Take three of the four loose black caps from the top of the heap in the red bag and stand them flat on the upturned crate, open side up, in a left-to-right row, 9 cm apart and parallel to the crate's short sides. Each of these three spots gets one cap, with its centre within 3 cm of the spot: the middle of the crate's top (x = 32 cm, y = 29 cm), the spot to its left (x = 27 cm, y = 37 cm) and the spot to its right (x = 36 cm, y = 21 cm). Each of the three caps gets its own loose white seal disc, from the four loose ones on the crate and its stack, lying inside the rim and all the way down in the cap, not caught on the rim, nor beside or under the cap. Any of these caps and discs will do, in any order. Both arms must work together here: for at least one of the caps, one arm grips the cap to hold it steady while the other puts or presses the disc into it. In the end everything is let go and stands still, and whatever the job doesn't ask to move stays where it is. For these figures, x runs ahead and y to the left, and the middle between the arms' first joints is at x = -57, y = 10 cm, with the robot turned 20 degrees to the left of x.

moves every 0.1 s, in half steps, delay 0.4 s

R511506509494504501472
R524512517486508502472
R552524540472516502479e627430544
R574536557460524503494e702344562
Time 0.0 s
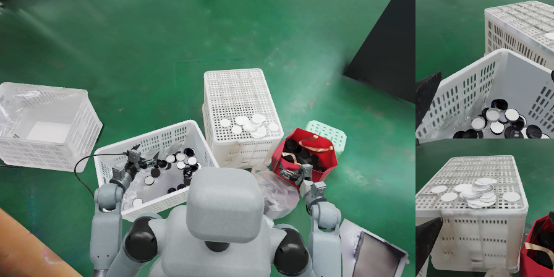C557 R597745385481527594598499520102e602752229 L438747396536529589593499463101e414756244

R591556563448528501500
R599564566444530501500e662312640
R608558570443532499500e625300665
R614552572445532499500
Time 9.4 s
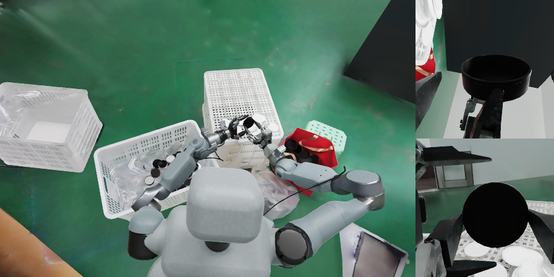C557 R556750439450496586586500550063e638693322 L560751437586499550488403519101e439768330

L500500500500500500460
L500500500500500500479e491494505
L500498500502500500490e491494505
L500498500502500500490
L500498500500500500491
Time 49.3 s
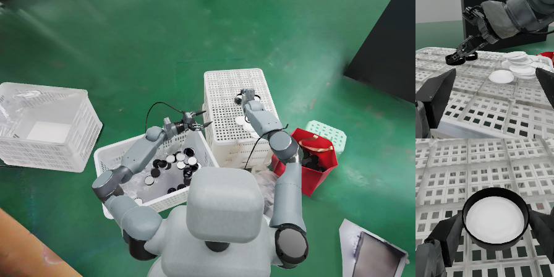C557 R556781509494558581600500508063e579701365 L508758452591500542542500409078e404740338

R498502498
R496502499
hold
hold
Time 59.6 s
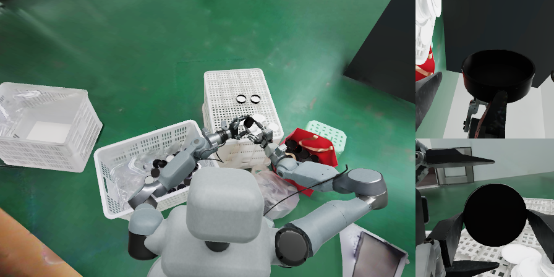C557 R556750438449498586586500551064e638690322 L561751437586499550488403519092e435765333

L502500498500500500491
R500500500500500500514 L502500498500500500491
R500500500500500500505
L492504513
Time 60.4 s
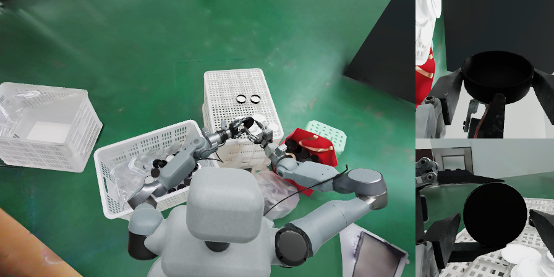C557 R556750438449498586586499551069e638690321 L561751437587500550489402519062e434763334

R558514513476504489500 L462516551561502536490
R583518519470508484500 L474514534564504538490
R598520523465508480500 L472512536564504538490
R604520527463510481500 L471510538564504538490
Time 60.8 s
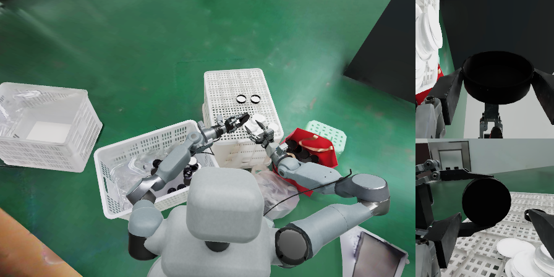C557 R560752439451506587587500549069e641691316 L554753449588498548502400493062e432758340

R609520528463510481500 L471510538564504540490
R606522526465510480500e498484498 L471510538565502538490
R609524530465510478500e492484515 L471508538565504538490
R581534534472508484500 L470512536562504538490
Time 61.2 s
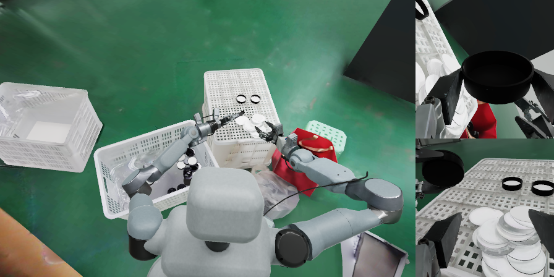C557 R578759443458534584590502544068e643686310 L549755455590500544526419448062e429750347

R562540538478506487500 L469506538561502536490e501472522
R534552528485504492500 L472506532552502529490e504480516
R519550524492502497500 L479504527541502523490
R506538513 L488502518528502516490
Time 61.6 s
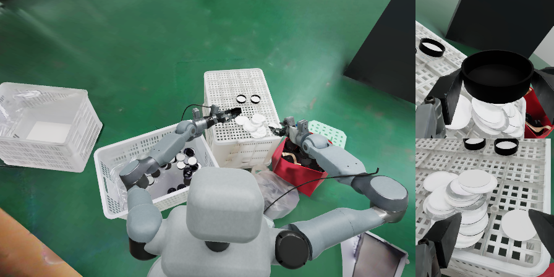C557 R597765448469558575592500539068e642682312 L545757461590504542541461417062e427742353

R503526508 L493500511517502510490
R500512502 L497500506507500505490
R498506498 L499498504
hold
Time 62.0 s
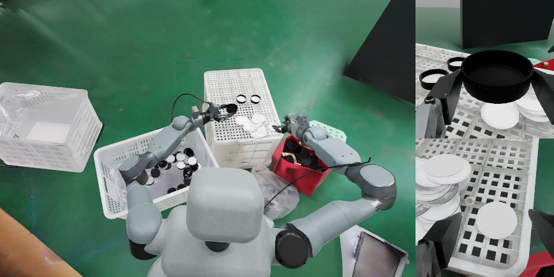C557 R601774453471565571593500538068e638682320 L540758466590507543543497410062e427738356

hold
L496500503
L496500503
hold
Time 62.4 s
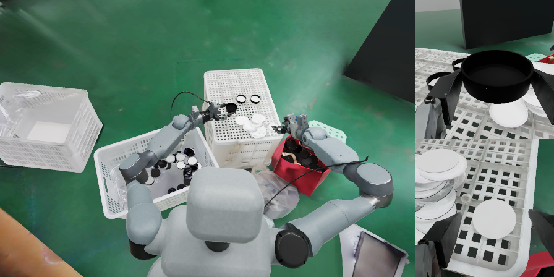C557 R601775454472565571593500538068e638683321 L541758467590507543543500410062e427737357

hold
hold
hold
hold
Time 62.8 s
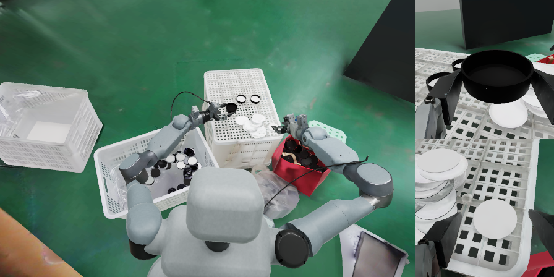C557 R601775453472565571593500538068e637683321 L540758467590507543543500410062e427737357

R499512506
R496524513
R494536517
R494540519
R498536512
R499530506
R499518504
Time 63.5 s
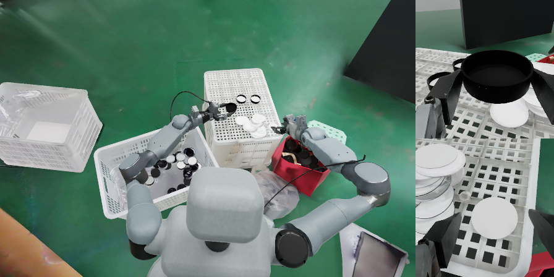C557 R601779455471565570593500538068e636685324 L540758467590507543543500410062e427737357

R499512504
R499504504
hold
hold
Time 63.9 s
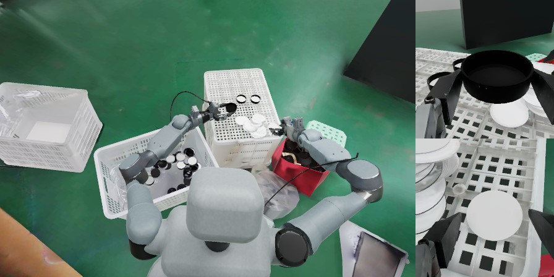C557 R601786456472565570593500538068e635687327 L540758467590507543543500410062e427737357

hold
hold
hold
hold
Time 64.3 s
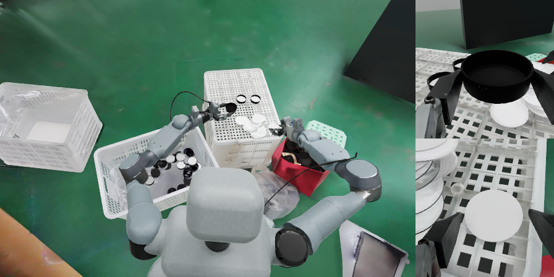C557 R600786457472565571593500537068e634688328 L540758467590507543543500410062e427737357

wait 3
R500502498500500498478
R500502498500500498478
R497504496500500500484
R504504497500502500494
R504504497500500498494
R504504497498500498494
R496488497496502499504
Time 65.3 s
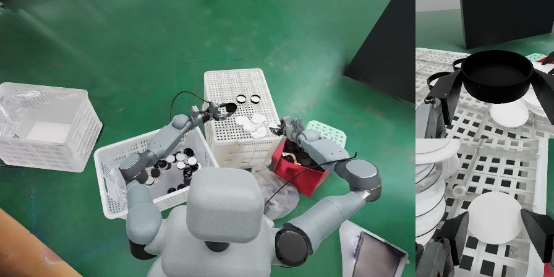C557 R600785457472564571593499538054e634688328 L540758467590507543543500410062e427737357

R487472496
R457430496494504497500
R439392500492506497500
R400370505492504497500
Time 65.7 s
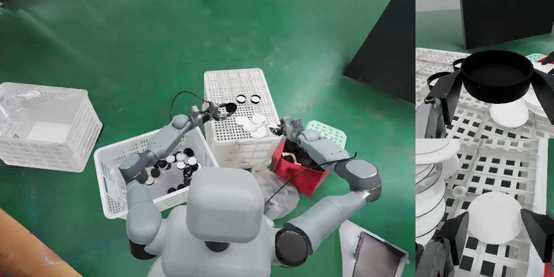C557 R600786457473566570593499537054e634686327 L540758467590507543543500410062e427737357

R387376501489506495500
R366396495487504496500
R362408496489504495500
R358432494489504495500e425430556
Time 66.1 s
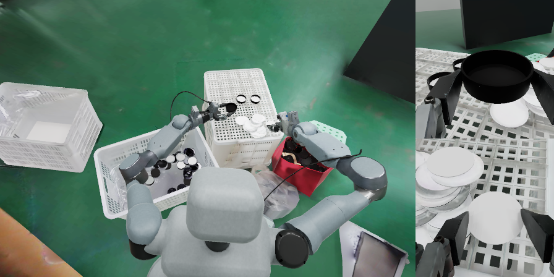C557 R590772455478572565595500532054e632679328 L540758467590507543543500410062e427737357

R358444494489506495500e409424560
R387460497491506493500
R409468500493504495500
R444474505
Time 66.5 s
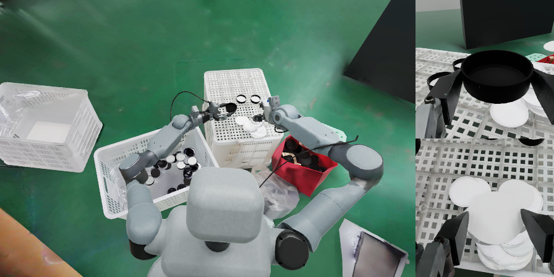C557 R562756453483580557596501527054e623669336 L540758467590507543543500410062e427737357

R461476507500502498500e455462512
R487484508e470468504
R497482510
R507488509
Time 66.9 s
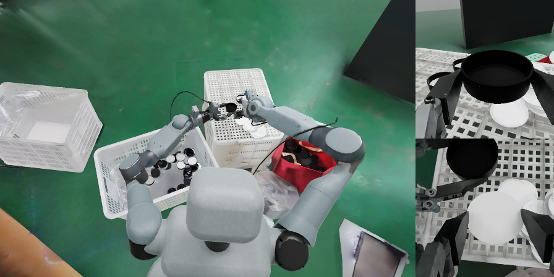C557 R542752450487584552597500525054e609660344 L540758467590507543543500410062e427737357

R503488508
R503488508
R501490506
R501492504
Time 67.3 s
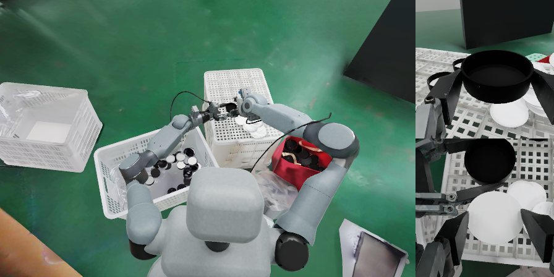C557 R540752451488585551597499524054e605656346 L540758467590507543543500410062e427737357

R500494502
hold
hold
hold
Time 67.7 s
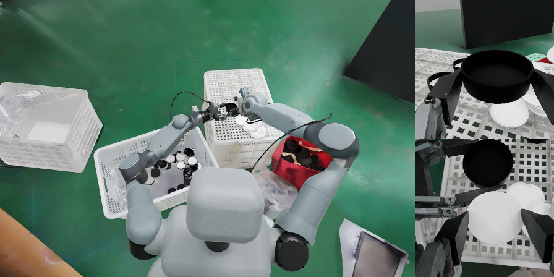C557 R541751451488585552597499524054e605656345 L540758467590507543543500410062e427737357

R496504513
R491508525
R483514543
R481518555e446504533
R483516555e443502530
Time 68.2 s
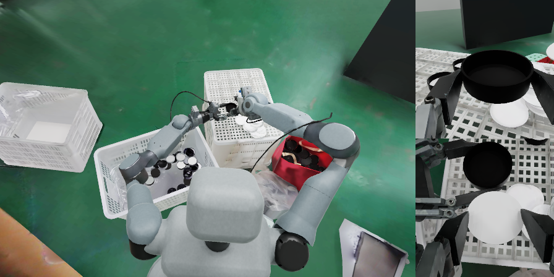C557 R541750452488584553597499523054e603657347 L540758467590507543543500410062e427737357

R492514549
R497512539
R496510531
R496506519
